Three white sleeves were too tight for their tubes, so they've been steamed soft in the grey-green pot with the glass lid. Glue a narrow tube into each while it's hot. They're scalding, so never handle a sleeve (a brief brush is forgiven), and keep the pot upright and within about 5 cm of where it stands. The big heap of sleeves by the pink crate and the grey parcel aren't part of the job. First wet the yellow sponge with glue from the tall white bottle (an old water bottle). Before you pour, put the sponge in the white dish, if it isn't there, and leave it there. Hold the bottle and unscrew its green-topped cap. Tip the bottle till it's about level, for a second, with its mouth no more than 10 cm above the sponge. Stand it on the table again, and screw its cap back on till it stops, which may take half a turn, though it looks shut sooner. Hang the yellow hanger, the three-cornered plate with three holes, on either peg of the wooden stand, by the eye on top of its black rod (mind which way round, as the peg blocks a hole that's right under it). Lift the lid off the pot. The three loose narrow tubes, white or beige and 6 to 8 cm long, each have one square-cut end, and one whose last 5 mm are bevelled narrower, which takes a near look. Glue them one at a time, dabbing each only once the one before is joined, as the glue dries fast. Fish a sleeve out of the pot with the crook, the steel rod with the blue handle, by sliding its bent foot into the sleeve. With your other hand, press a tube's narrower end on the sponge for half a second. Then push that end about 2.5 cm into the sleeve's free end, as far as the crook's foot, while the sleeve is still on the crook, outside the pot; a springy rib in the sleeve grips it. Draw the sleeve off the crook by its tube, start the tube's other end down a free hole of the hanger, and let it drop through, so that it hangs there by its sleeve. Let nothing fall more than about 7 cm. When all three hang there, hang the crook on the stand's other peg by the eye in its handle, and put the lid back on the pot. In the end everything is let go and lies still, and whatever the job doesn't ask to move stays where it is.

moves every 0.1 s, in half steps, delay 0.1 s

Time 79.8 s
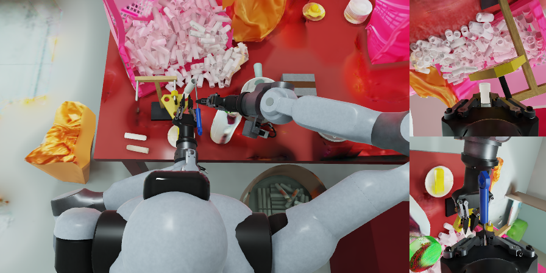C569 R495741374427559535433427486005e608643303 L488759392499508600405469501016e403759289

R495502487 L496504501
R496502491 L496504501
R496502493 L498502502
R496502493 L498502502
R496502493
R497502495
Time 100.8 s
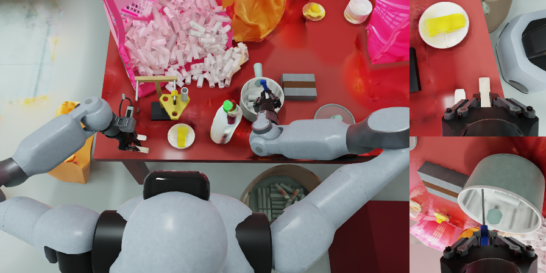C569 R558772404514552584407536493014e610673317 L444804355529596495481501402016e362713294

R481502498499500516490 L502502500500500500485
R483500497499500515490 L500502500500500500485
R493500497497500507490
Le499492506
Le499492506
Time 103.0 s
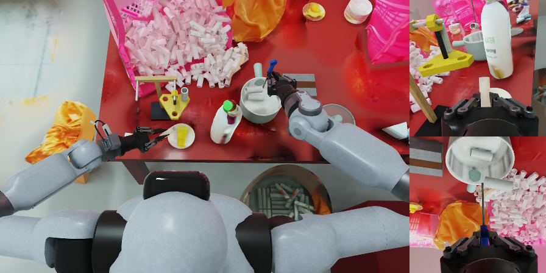C569 R553741403477551583404501473014e628676278 L474783366581537545542517411016e358714274

R413482485513456495490 L548494517513466444490
R418480486513456495490 L546502515514466446490
R422480487511458496490 L544508516514468448490
R425478485507456496490e497506517 L526522509506480468490
R429476484508456498490e496506521 L505534505500492490490e541548471
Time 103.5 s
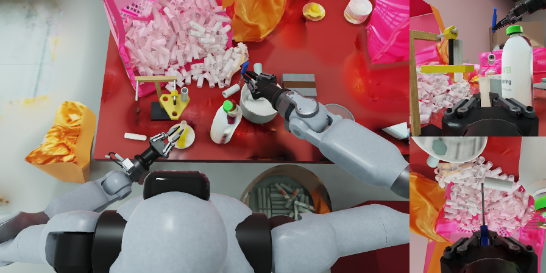C569 R530735398447543573422509438014e628675280 L485781370572492569569501428016e371739267

R438476484506456499490 L493518507e521522473
R437478480504456499490 L495504505
R441474483504456499490 L497496505
R441474481504456499490 L499496504
R445476483504456497490 L501496504
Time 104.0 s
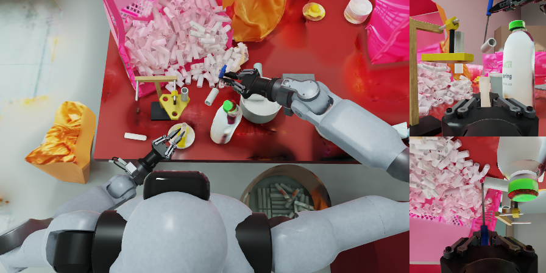C569 R512729391421541546455512412014e625673289 L485785370570491570571499429016e376745263

R447478482501456496490e474490562 L501496504e511510482
R454482483501456494490e469492568 L501496504e512512477
R455484481499456494490 L498498502
R459490480498456490490
R461492481498456488490
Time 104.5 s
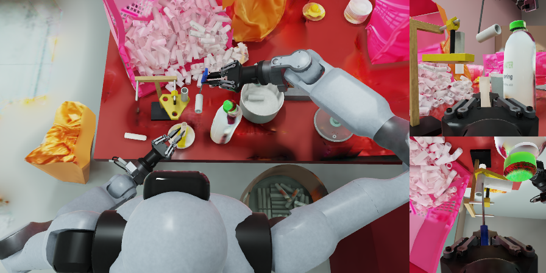C569 R497725382412546506500512401014e616668307 L485785370570491571571499429016e377746261

R464494483500458488490
R464494483500458488490 Le512510477
R470496484498462488490 Le514512477
R473496489498468490490e446498556
R482498493498480492490e461504539
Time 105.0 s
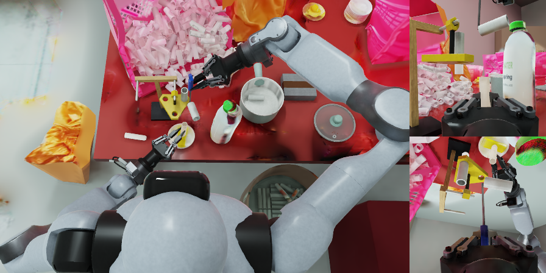C569 R489723376420554476534508406014e603663322 L485784370570490571571499429016e379747259

R485500497499486496490
R494500499500492498490
R496502503 Le509506484
Le507506486
hold
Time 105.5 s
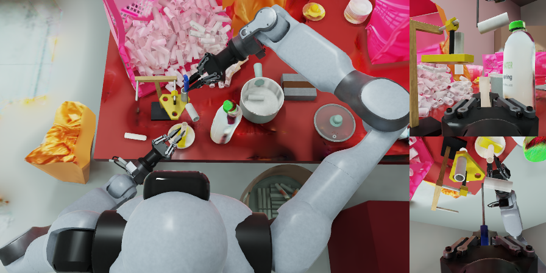C569 R487723375424556468543506410014e598663327 L485784370570490570571500429016e379748258

hold
hold
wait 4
L500504500
L500508500
L498510500
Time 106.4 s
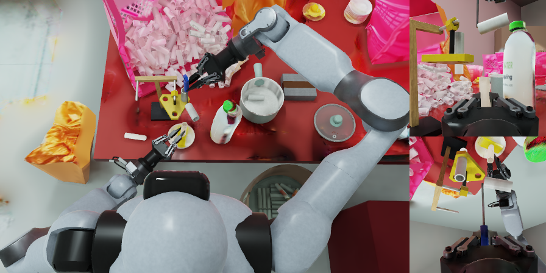C569 R487723375424556468543506410014e597663328 L485785370570490571571499429016e380748257

L498510500
L500510500e513510485
L500508500e517512482
L496510503
L496512503
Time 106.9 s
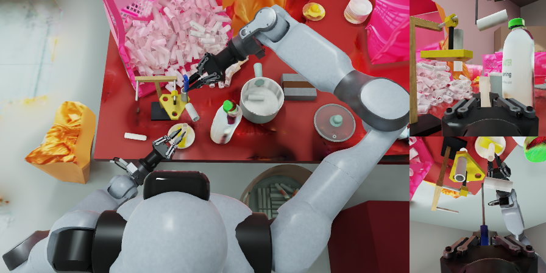C569 R487723375424556468543506410014e597663328 L486786370570490570571499429016e383750255

L498510500
L498510500
L498512500e515510485
L500500500
L500500500500500500490
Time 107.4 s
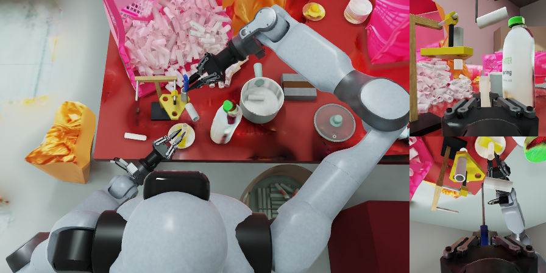C569 R487723375424556468543506410014e597663328 L486787370570490570571500429016e384752254

hold
hold
hold
hold
L500488500
L500474500
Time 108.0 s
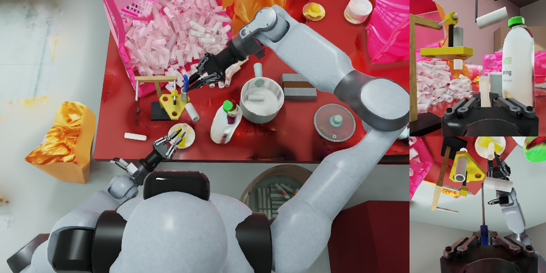C569 R487723375424556468543506410014e597663328 L486787370571490570570500429016e384751253

L510444490507508507490
L519424482515516515490e472476493
L534420467526528525490e469472506
L544426456533536532490
L548432454536538538490
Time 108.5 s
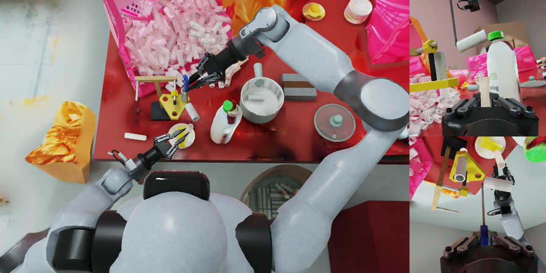C569 R487723375424556468543506410014e597663328 L491775364582493557557519420016e379747254

L548430455538540537490
L550430453538540535490
L546434456538540535490
L539436459536540538490
L529436470538540537490
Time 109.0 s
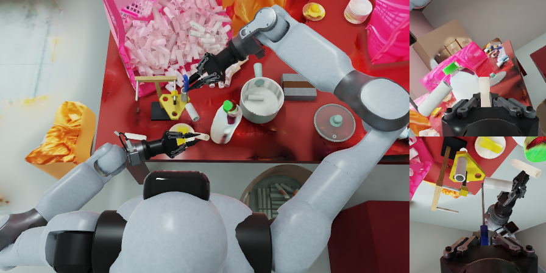C569 R487723375424556468543506410014e597663328 L503761352596511525514558419016e371738267

L518438478538540537490e499486574
L509444484538540537490e507488582
L504442491538540535490
L501444494538540535490
L497460507525526521490
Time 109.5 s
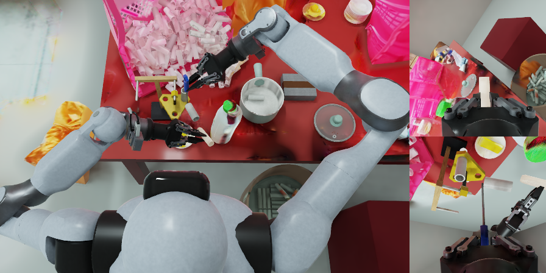C569 R487723375424556468543506410014e597663328 L505749347591541499465576445016e370734286

L492478522512512508490
L493498516
L497498507
hold
hold
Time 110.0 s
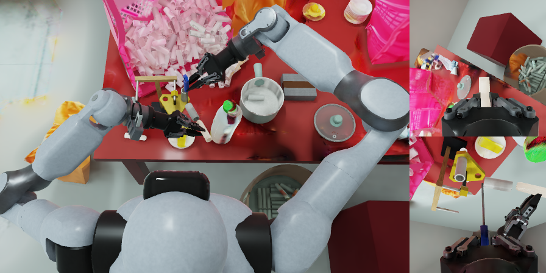C569 R487723375424556468543506410014e597663328 L504746349588548495455577455016e372732295

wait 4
L498496500500498500490
L495492503
L493494507
L493502514
L491504516
L491502518
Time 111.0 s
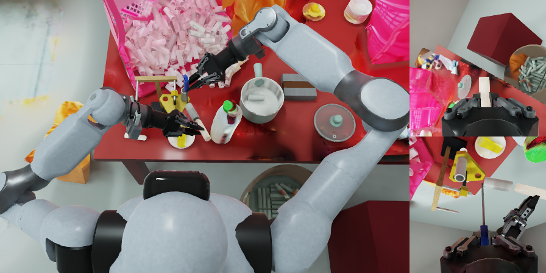C569 R487723375424556468543506410014e597663328 L503745351588548495455577455016e372731295

L493498516
L493494516
L493496518
L492498520
L492502520
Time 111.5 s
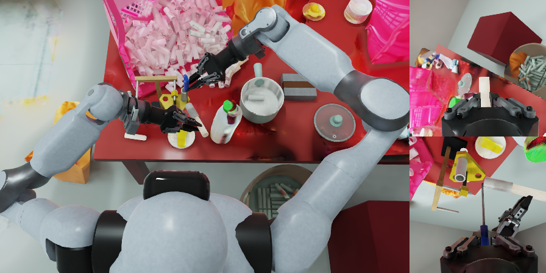C569 R487723375424556468543507410014e597663328 L501745353588548495455577455016e372731296

L492504520
L492506520
L490506520
L495504513
L497500507
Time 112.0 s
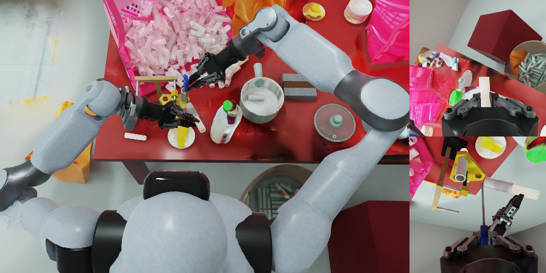C569 R487723375424556468542507410014e597663328 L500746357588547495456577455016e373731297

L499500504
L499500504
L499500504
L499500504
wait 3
L500500498
L503498493
L504496491
L504496491
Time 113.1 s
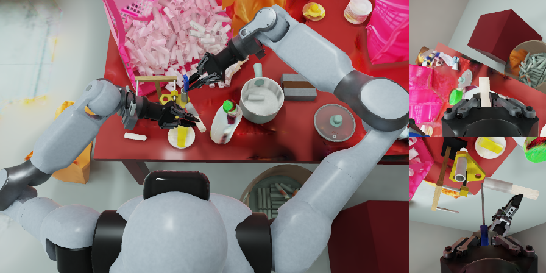C569 R487723375424556468543506410014e597663328 L500746357588548495456577454016e373731297

L504494489
L505494487
L507494484
L507496484
L505496485
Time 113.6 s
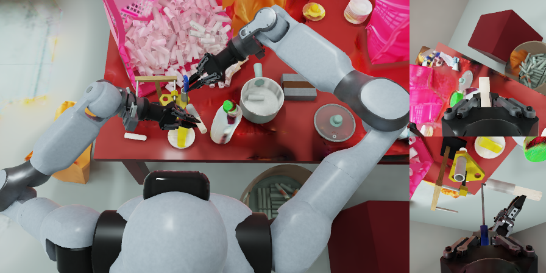C569 R487723375424556468543506410014e597663328 L501745356588548496456577454016e373731297

L507496484
L507496484
L505496487
L505496487
L507496484
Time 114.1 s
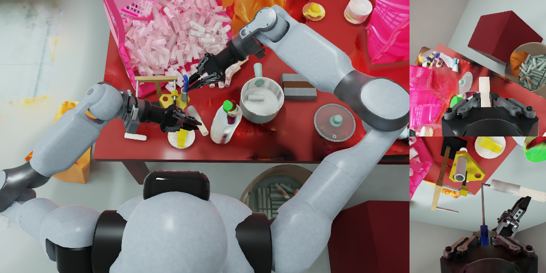C569 R487723375424556468543506410014e597663328 L502744354588548496456577454016e372731296

L509496482
L505496485
L505496485
L507496484
L509494482
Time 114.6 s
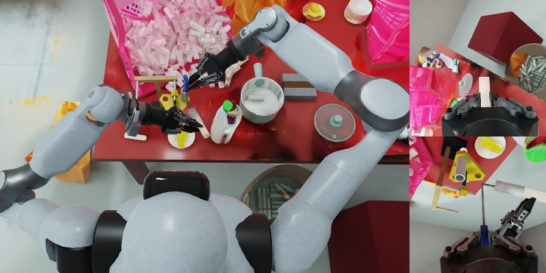C569 R487723375424556468543506410014e597663328 L503743351588548496456577454016e372731295

L505496487
L505496487
L505496485
L507496482
L505496485
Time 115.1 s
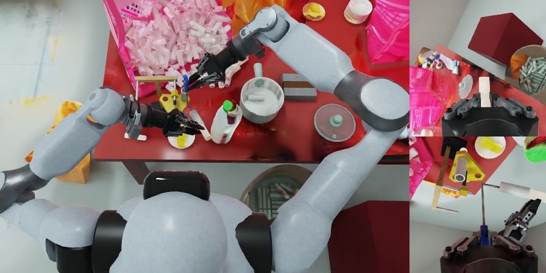C569 R487723375424556468543506410014e597663328 L504743349588548496456577454016e372731295

L504498489
L503498493
L503498493
L503498493
L503498493
L501500496
hold
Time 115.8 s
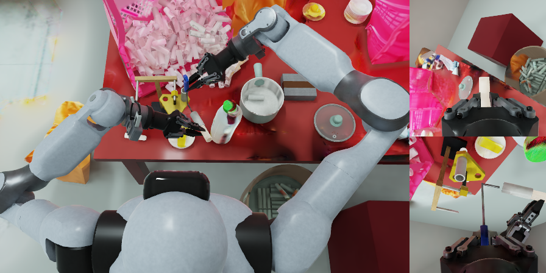C569 R487723375424556468543506410014e597663328 L504742348588548495456577454016e371730295

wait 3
L505494487500498500490
L511488475
L495478487525496511490
L475470507550492523490
L465464517560492524490
L465468517560492524490
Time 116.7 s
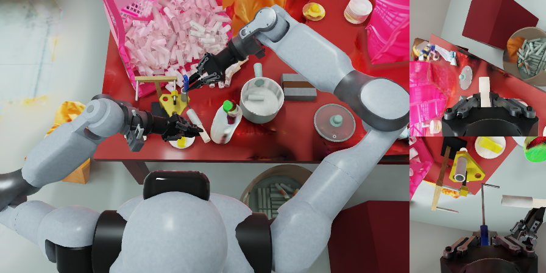C569 R487723375424556468543506410014e597663328 L502739348582556511449581470016e368726292

L459484527558490525490
L455494532556492525490e478480464
L447514539555492528490e477484449
L446524546556492525490
L442536547554490526490
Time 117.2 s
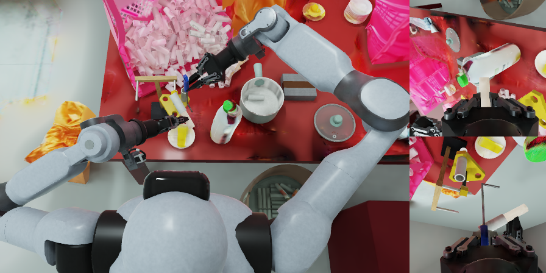C569 R487723375424556468543506410014e597663328 L489737359566557550432573507016e361719283

L442544547552490526490
L442546547552492526490
L440550547550490525490
L437554552550488525490
L437556552550490526490
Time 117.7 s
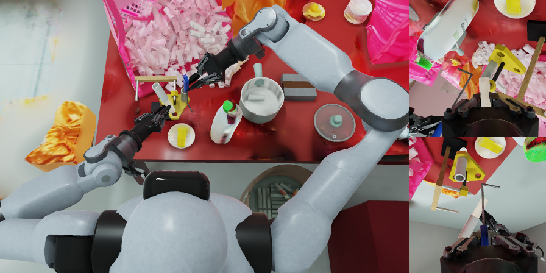C569 R487723375424556468543506410014e597663328 L474744374549534581416543532016e357715271

L456554556537492521490
L476552560525492513490e530570496
L495534556513494505490e533570503
L505530546
L510512539
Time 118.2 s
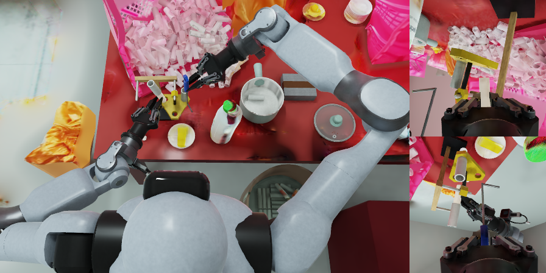C569 R487723375424556468543506410014e597663328 L467754387540518590410523536016e362725269

L509508533
L504506518
L501502506
hold
hold
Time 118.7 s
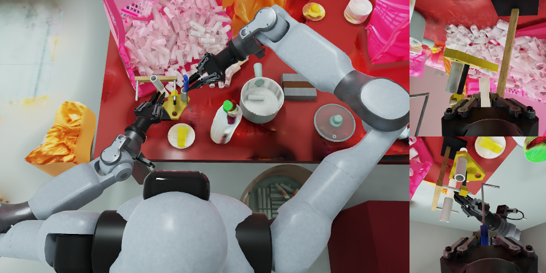C569 R487723375424556468543506410014e597663328 L469755392540518590409523536016e365730272

L499508496
L496516491
L496520491
L497518496
L498512500
L498510500
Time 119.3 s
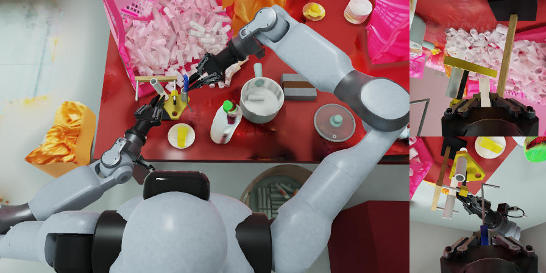C569 R487723375424556468543506410014e597663328 L468758391540518590409523536016e365730271

L498510500501500504490
L498510500500500510490
L500512500500500520490
L504506501499500527490
L506506501499500525490
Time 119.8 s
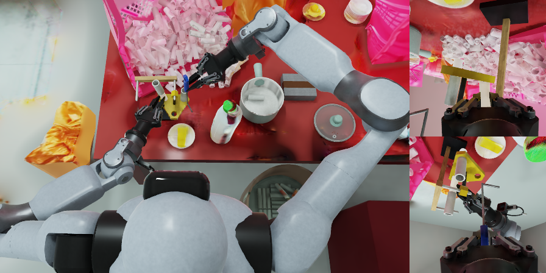C569 R487723375424556468543506410014e597663328 L468761390538522590408513536016e365731272

L504504501500500520490
L502504502500500510490
L502498502
hold
hold
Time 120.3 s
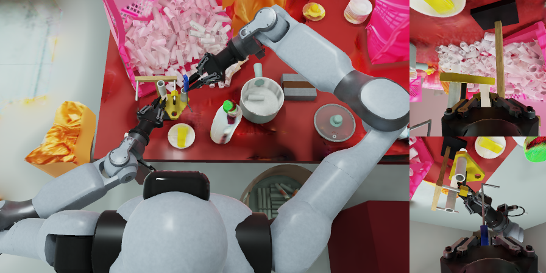C569 R487723375424556468543506410014e597663328 L469762391536527590407502536016e366731274

L500500500500500500527
L500500500500500500527
L502500500500500500522
L502500500500500500507
L498496492
L495494485
